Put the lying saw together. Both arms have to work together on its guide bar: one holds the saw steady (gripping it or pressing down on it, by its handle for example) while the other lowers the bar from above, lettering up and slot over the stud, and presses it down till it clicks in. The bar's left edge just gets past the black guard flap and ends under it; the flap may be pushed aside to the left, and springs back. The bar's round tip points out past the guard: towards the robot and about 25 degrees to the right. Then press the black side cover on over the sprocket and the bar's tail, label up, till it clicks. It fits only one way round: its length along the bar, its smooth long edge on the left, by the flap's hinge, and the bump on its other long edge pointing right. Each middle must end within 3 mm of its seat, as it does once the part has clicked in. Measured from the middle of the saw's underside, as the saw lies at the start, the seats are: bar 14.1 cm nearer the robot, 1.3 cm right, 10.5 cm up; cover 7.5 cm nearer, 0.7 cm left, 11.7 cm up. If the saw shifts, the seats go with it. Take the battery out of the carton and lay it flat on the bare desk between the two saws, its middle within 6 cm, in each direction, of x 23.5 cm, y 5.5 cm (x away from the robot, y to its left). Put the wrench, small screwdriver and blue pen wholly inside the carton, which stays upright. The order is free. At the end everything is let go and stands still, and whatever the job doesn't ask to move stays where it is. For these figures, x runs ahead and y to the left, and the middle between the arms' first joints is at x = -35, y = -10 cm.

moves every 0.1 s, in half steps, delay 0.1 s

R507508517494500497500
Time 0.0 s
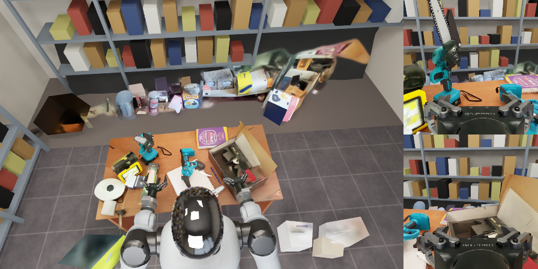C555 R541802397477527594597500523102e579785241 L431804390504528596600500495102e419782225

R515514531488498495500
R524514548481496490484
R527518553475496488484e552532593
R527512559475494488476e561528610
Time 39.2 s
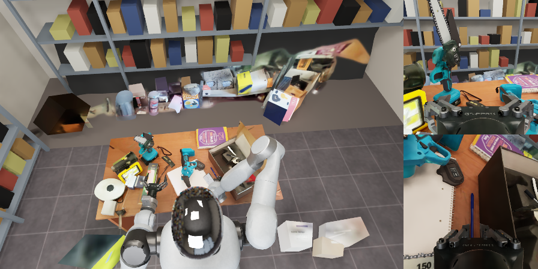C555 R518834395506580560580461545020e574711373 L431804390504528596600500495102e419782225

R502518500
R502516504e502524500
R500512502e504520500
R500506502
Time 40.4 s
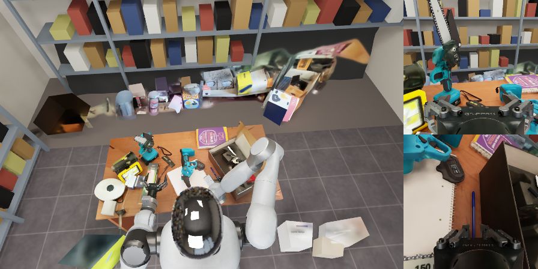C555 R518837395506580560580460544020e574715373 L431804390504528596600500495102e419782225

hold
R499516510500502498494
R500528522500502498494
R502534526
R504532526
R504526518e510528497
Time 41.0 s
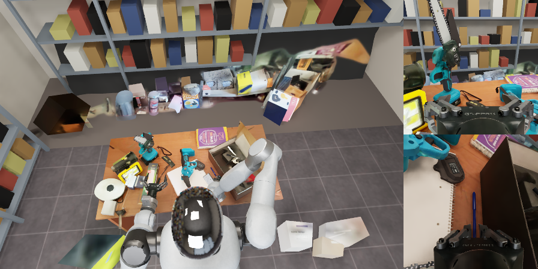C555 R518843400507580560580460544015e573718373 L431804390504528596600500495102e419782225

R503518514e514526495
R503512506500502500485
R502506504500500500485
R500502500500500500492
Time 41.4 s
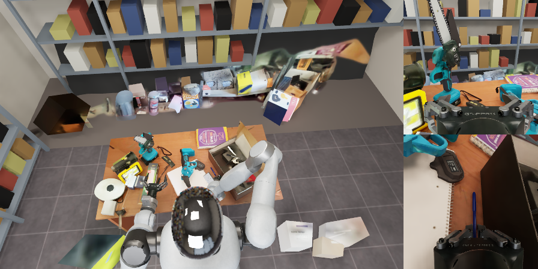C555 R518845401507579560580460544006e574721373 L431804390504528596600500495102e419782225

R500502498500500500494
R501490494500500500494
R501476490500500500494
R499458486
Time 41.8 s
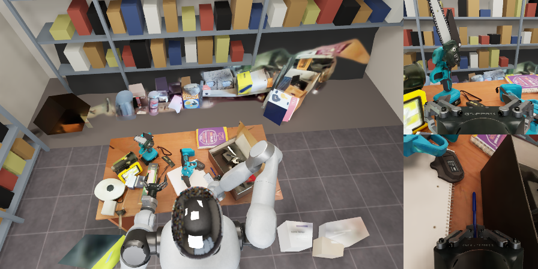C555 R519843401507579560580460544006e575720372 L431804390504528596600500495102e419782225

R495446484e523474494
R495464488e516486495
R497488492
hold
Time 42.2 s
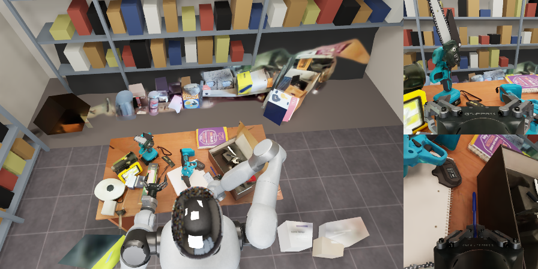C555 R518837399507579560580460544006e578716372 L431804390504528596600500495102e419782225

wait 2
R500478502
R495458508
R489420515
R485394515
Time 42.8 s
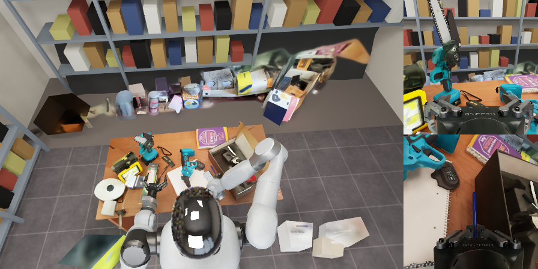C555 R518830399508580560580460544006e580710370 L431804390504528596600500495102e419782225

R496388520
R508398523
R534432525
R548458530
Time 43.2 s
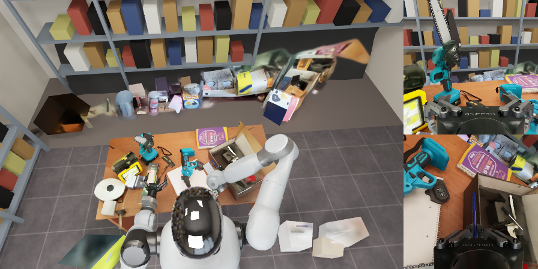C555 R521810404507580560580460544006e589698364 L431804390504528596600500495102e419782225

R563488532
R565500536
R565510538500504500494
R564512544e551514468
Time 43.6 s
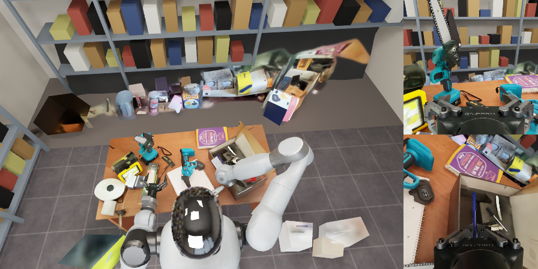C555 R531810410506580560580460544006e598695358 L431804390504528596600500495102e419782225

R560514545e547518472
R560520545
R556520549
R556518553
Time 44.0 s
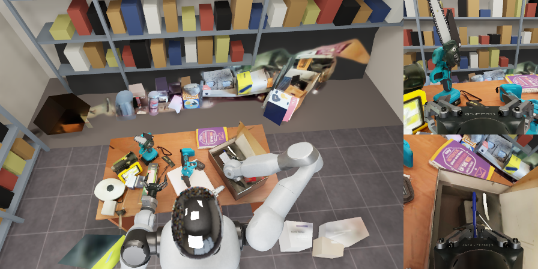C555 R543814420506580560581460544006e606697353 L431804390504528596600500495102e419782225

R551518557
R551518559
R549522559e512522497
R549524559e508524499
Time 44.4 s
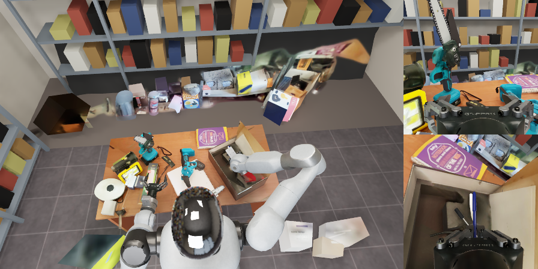C555 R551817430507580560580460544006e607699352 L431804390504528596600500495102e419782225

R542530552
R534532547
R520534526
R509532511
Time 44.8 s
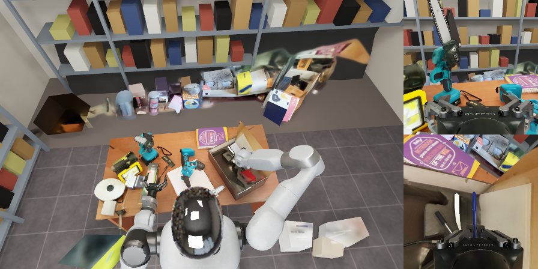C555 R557824438507579560581460543006e607703353 L431804390504528596600500495102e419782225

R502522500500502500515
R502510500500502500515
R500500502500500500513
hold
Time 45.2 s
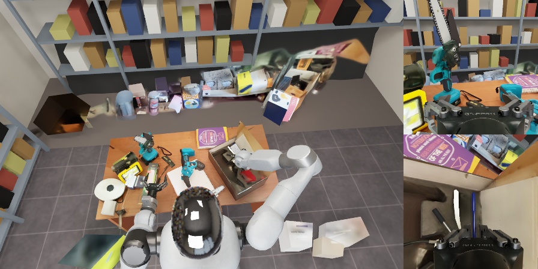C555 R557826438508580560581460543019e607704354 L431804390504528596600500495102e419782225

R498484498
R499468492
R497446484
R496436480
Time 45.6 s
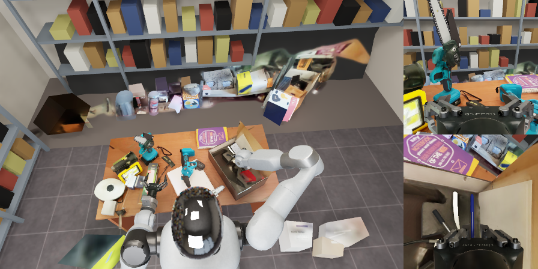C555 R557819436508580560581460543020e609701352 L431804390504528596600500495102e419782225

R495456488e520488478
R494484495e511502491
hold
hold
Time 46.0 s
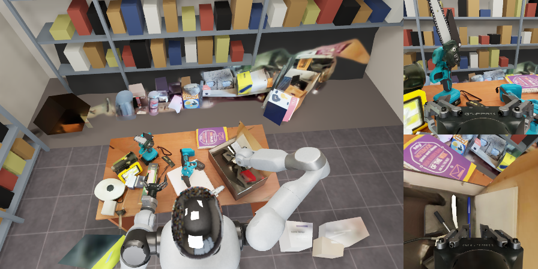C555 R557815435507580560581460543020e612699348 L431804390504528596600500495102e419782225

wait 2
R490496479496490502500
R481492460493482505500
R477488446491474507507
R473486439489466507507 Le472492504
